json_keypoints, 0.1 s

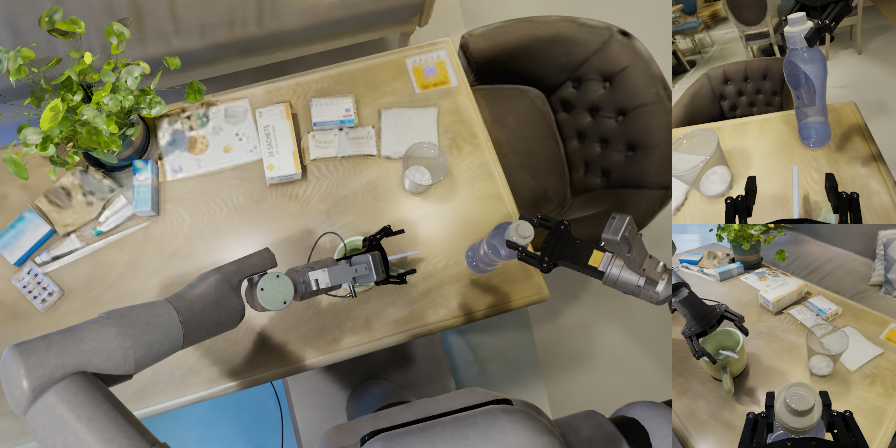R 282 -285 227, 66 64 -40, 70 -72 0, 41. L 315 -95 150, 7 -93 -35, -99 -1 -17, 67. Camera 187 62 1028, 23 -6 -97, -26 -96 0
{"right": {"points": [202.9, -361.2, 275.4, 260.2, -262.8, 226.7, 302.9, -306.6, 226.9]}, "left": {"points": [306.5, 16.9, 192.8, 272.5, -95.7, 143.3, 358.0, -94.4, 157.6]}}

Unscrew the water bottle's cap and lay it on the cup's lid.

{"right": {"points": [203.0, -360.7, 287.7, 274.4, -276.7, 239.1, 288.5, -291.0, 239.2]}, "left": {"points": [306.0, 24.4, 205.7, 270.6, -88.2, 155.7, 359.3, -86.7, 170.6]}}
